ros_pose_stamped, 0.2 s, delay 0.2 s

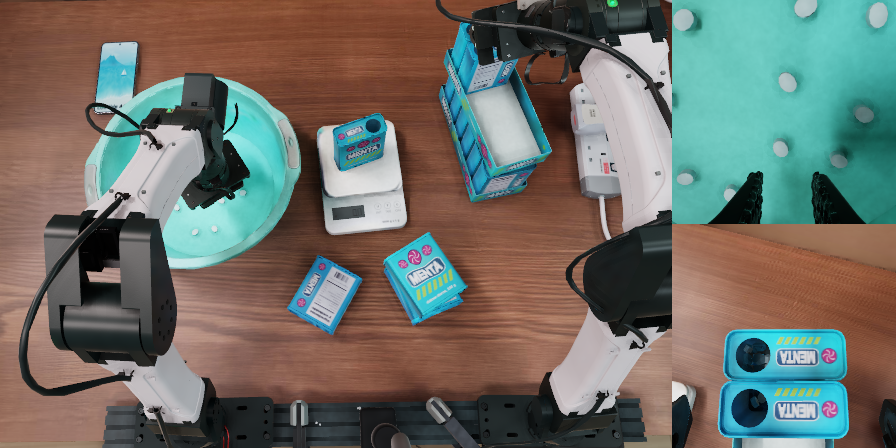R 513 -184 240, 57 17 -80, 27 -96 -1, 88. L 355 242 53, 9 7 -99, 54 -84 -1, 22. Camera 25 43 903, 30 1 -95, -1 -100 -2
right_pose: {position: {x: 0.5130, y: -0.1838, z: 0.2404}, orientation: {x: -0.940, y: -0.130, z: -0.311, w: 0.047}}
right_gripper: {position: 0.0878}
left_pose: {position: {x: 0.3549, y: 0.2423, z: 0.0532}, orientation: {x: -0.958, y: -0.279, z: -0.054, w: 0.023}}
left_gripper: {position: 0.0223}

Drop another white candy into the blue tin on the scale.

right_pose: {position: {x: 0.5130, y: -0.1838, z: 0.2406}, orientation: {x: -0.940, y: -0.129, z: -0.311, w: 0.047}}
right_gripper: {position: 0.0882}
left_pose: {position: {x: 0.3529, y: 0.2443, z: 0.0516}, orientation: {x: -0.957, y: -0.285, z: -0.050, w: 0.017}}
